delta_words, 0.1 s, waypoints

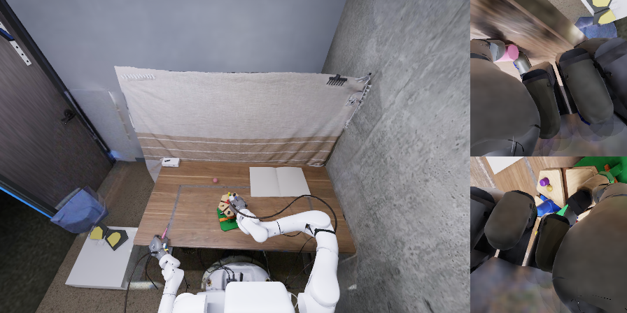R 35 1068 518, 18 98 13, 28 8 -96, 22, tips -11 -152 234, -9 -176 232, 4 -138 136, 28 -137 128, 36 -151 114. L -465 1307 448, 4 84 54, -99 -3 12, 11, tips -50 157 217, -49 176 219, -24 140 124, -1 144 121, 16 150 113. Camera 1317, 1 74 67, 100 -1 0

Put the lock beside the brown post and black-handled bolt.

R up 21 near 3 tipleft 1 open 6t500499500i500501500m500500500r500500500l500500500 L right 2 up 23 away 1 cw 1 tipright 1 close 11
